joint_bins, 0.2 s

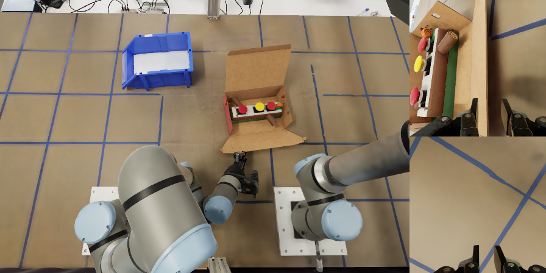R joints 14 -80 112 -122 -89 164, 260 -822 131, 0 1 -100, 86 51 0, 20. L joints -152 -124 -138 40 115 -316, 235 -114 66, 68 -40 -61, -70 -10 -71, 29. Camera 28 52 959, 31 -1 -95, 0 -100 1

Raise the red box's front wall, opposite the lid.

128 128 128 128 128 128 58 134 121 134 131 124 132 87
